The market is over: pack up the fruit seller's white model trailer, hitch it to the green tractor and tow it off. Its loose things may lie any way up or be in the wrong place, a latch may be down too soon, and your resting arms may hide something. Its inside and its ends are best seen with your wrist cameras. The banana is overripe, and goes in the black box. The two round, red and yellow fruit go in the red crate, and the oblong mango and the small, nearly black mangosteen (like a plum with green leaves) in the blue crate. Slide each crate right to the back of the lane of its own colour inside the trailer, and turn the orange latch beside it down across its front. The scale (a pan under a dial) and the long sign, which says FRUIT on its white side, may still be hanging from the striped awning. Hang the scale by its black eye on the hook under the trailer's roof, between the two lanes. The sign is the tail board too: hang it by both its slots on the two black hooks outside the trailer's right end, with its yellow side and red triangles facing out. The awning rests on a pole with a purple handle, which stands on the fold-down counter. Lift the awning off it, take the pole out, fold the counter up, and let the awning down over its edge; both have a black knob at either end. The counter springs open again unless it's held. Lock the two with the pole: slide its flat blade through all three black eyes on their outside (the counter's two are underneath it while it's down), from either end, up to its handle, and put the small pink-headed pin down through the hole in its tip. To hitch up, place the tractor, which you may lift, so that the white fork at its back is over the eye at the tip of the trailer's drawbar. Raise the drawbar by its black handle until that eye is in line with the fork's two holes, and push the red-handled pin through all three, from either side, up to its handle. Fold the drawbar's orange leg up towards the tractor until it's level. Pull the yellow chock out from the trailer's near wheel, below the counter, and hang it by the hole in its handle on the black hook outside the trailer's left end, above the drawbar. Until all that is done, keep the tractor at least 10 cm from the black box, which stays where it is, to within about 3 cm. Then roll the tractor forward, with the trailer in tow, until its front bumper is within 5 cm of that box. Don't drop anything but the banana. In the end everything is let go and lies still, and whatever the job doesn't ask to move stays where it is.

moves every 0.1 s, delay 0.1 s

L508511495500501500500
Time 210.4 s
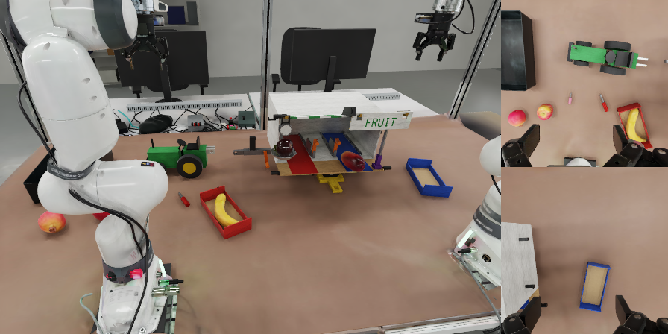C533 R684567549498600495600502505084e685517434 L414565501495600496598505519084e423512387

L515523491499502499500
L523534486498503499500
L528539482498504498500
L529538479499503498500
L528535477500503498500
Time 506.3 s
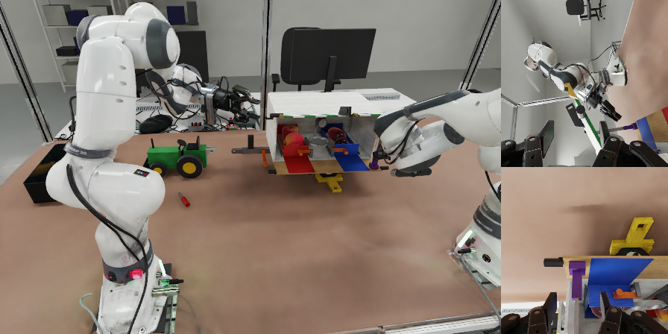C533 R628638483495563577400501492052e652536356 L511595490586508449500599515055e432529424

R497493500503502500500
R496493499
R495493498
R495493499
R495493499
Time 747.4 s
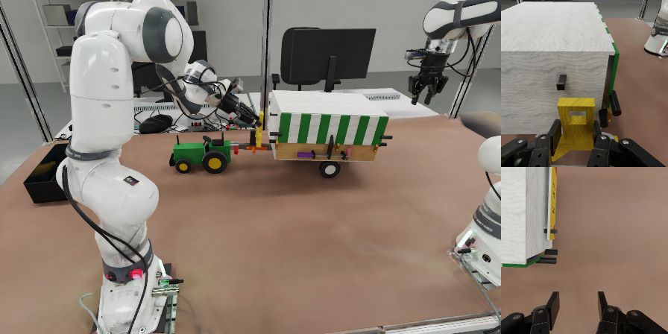C533 R660593501500600500599500514046e674515382 L515617515583556500503496400038e438522412

L511495524503497498490
L507495524503497498490
L507495523503497498490e500506511
L507495523503497498490
L506495523503497498490
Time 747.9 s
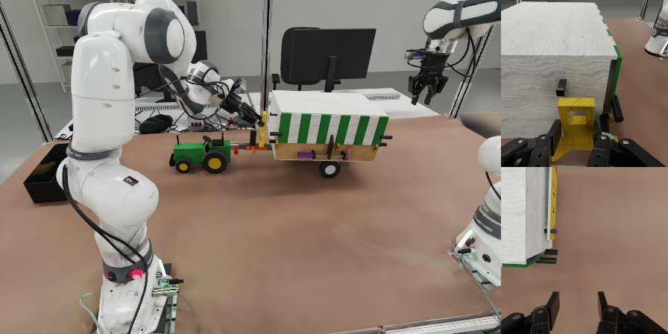C533 R660593501500600500599500514046e674515382 L516617515583556501503496400038e439522413

L505494522503497498490
L504494522503498498490
L505495519503498498490
L505497517503498498490
L505497515502499498490
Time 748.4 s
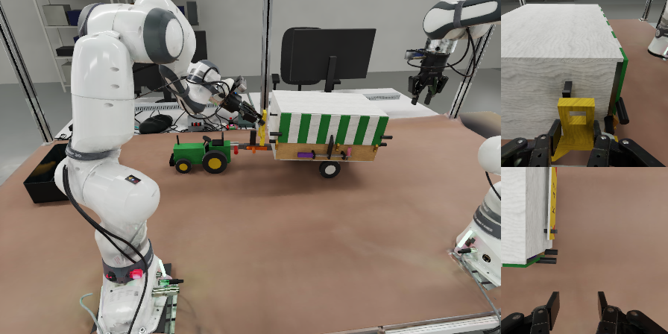C533 R660593501500600500599500514046e674515382 L516617517583555502504497400038e438523413

L505497515502499498490
L505496515502499498490
L505496514502499498490
L505496514502499498490
L505496513502499498490
L504496513502499498490
L504496514502499498490
L504496514502499498490
L504496513502499498490
L505496513502499498490
L505496513502499498490
L505496513502499498490
L505496513502499498490
L504496513502499498490
L504496512502499498490
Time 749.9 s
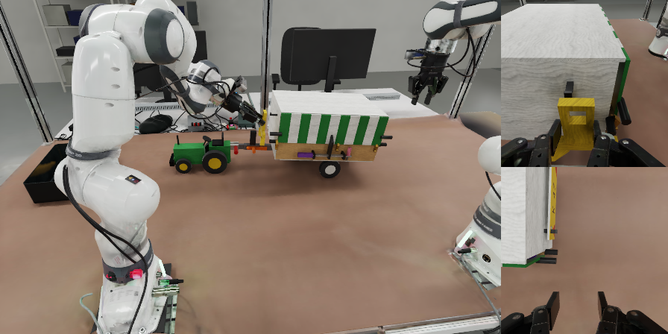C533 R660593501500600500599500514046e674515382 L517617518583555502504498400038e438523414

L503498510
L502499507
L502499505
L502498505
L502498505
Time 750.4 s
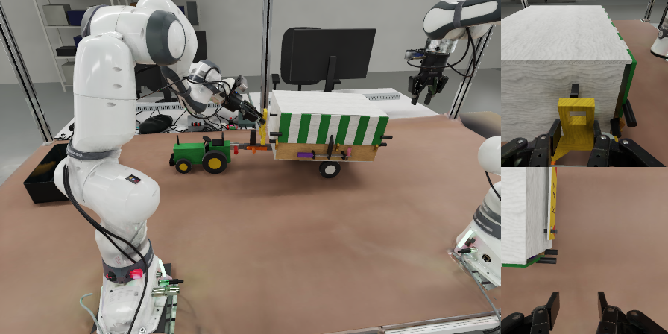C533 R660593501500600500599500514046e674515382 L517617520584555503505498400038e439524415

L502498505
L502498504
L502498504
L501499504
L501499504
L501499503
L501499503
L501499503
L501499503
L501499503
L500500503
hold
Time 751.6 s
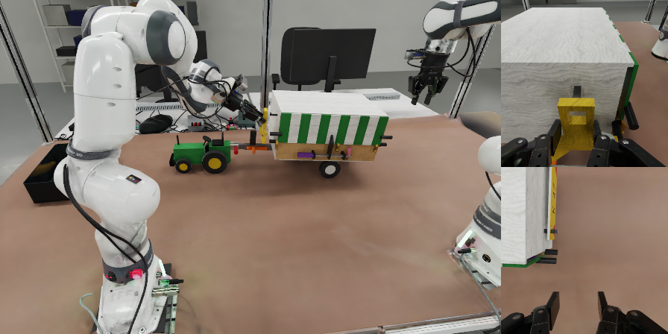C533 R660593501500600500599500514046e674515382 L517616521584554503505498400038e439524415

hold
hold
hold
hold
hold
